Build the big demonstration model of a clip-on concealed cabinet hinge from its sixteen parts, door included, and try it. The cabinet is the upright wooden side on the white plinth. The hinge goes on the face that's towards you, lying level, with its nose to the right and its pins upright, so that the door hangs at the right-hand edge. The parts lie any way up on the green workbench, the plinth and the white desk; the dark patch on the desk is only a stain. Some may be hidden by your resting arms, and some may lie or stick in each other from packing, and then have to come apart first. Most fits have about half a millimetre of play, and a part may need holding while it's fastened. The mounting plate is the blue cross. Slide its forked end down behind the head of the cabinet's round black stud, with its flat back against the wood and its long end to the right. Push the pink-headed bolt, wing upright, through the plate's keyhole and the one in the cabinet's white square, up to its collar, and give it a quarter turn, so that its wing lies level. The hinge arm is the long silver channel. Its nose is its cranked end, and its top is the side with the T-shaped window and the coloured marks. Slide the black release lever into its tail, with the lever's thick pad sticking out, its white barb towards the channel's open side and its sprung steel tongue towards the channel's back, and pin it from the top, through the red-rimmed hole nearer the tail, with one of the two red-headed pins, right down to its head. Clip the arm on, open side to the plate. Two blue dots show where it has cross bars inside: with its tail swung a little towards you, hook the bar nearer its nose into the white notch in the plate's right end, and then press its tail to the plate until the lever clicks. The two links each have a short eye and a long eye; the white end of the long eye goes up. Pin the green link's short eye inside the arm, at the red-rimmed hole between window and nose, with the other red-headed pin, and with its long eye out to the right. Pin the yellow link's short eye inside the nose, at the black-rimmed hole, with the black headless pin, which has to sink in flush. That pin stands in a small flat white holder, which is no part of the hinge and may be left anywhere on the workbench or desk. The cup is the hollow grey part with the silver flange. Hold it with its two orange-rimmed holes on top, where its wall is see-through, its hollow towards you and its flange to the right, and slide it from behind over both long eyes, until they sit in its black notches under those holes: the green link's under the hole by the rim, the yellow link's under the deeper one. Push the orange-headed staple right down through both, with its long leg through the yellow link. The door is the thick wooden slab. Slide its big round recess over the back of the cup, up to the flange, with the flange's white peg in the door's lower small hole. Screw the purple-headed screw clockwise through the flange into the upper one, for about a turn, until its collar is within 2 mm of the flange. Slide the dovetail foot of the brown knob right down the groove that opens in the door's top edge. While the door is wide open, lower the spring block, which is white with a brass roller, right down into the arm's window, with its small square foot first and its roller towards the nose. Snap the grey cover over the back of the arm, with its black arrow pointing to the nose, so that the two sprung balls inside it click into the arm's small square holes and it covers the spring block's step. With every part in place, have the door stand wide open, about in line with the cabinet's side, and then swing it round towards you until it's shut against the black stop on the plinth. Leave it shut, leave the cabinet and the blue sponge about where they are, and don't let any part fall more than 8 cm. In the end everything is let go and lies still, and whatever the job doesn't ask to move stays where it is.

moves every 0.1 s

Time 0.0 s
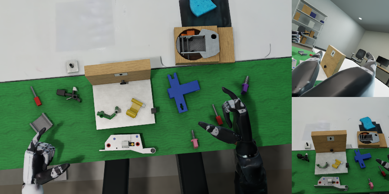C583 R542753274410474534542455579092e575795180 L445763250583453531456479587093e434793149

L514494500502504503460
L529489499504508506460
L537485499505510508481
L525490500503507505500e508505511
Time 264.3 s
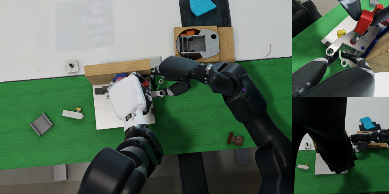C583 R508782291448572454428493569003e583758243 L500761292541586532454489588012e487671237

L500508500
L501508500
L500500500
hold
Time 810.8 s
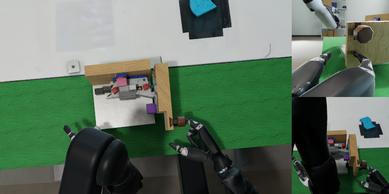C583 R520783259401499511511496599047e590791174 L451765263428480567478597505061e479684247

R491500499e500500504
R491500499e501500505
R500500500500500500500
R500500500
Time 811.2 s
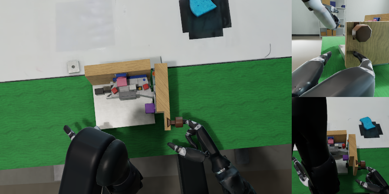C583 R519783260401500513513496599047e591791174 L451765263428480567478597505061e479684247

hold
hold
R509500501
R520500501
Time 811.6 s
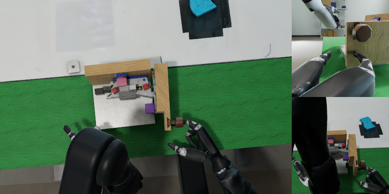C583 R520783259401499512512497599047e592790174 L451765263428480567478597505061e479684247

R529500503
R532500504
R534498504
R537494506
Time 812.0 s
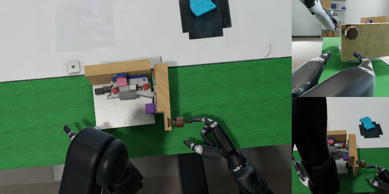C583 R532781261401498512512497599047e599787174 L451765263428480567478597505061e479684247

R529495505
R528494505e525486503
R527492505e525485504
R528492506
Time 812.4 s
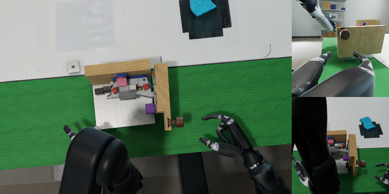C583 R542779263401498512512497599047e607783175 L451765263428480567478597505061e479684247

R519496505
R514497503
R513495503
R514494504
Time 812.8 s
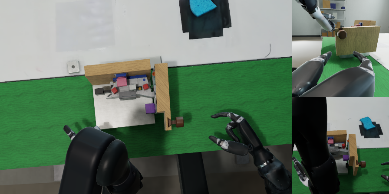C583 R547777264401499512512497599047e611780175 L451765263428480567478597505061e479684247

R513496504
R510497503
R509497503
R509496503
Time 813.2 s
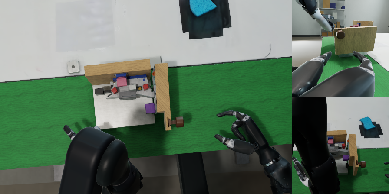C583 R551776265401500512512497599047e613779176 L451765263428480567478597505061e479684247

R509496503
R508496503
R505497502
R503498501
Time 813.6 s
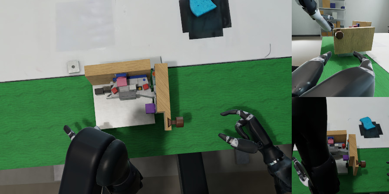C583 R553776265401500512512497599047e615778176 L451765263428480567478597505061e479684247

R501499501
R501499501
hold
R501498501
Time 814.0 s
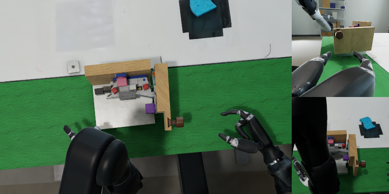C583 R553776265401500512512497599047e615778176 L451765263428480567478597505061e479684247

R501498501
hold
hold
hold
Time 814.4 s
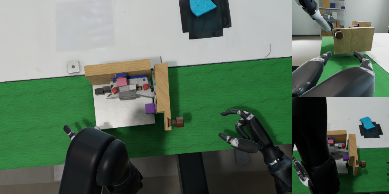C583 R553775266401500512512497599047e615778176 L451765263428480567478597505061e479684247

hold
hold
hold
hold
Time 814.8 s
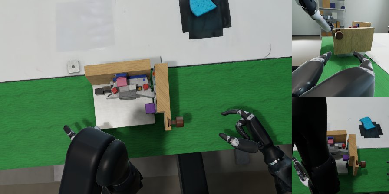C583 R553775266401500512512497599047e615778176 L451765263428480567478597505061e479684247

done
